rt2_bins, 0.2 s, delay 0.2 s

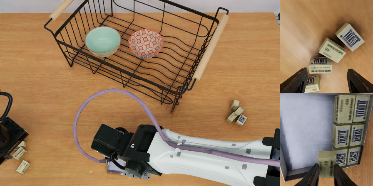R 187 -10 45, 30 0 -96, 95 -14 29, 19. L 209 334 43, 7 1 -100, 80 -59 5, 52. Camera 0 -9 721, 49 0 -87, 0 -100 0

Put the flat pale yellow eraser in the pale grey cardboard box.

0 129 127 126 127 128 128 221 126 127 124 127 133 128 112
